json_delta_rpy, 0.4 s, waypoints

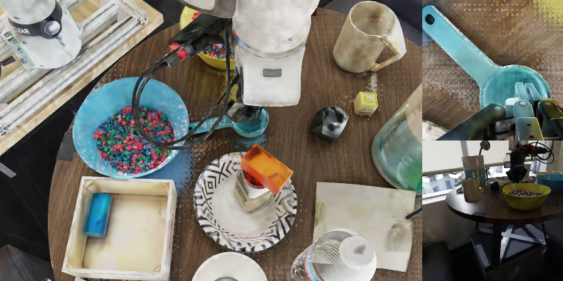R 585 59 31, -3 2 -100, 6 100 2, 5. Camera 742 -225 567, -29 34 -89, 76 65 0

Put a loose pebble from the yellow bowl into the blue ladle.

{"arm": {"position": {"x": 1.1, "y": -9.1, "z": 5.6}, "rotation": {"roll": -1.3, "pitch": -2.0, "yaw": -0.7}, "grip": 0.00}}
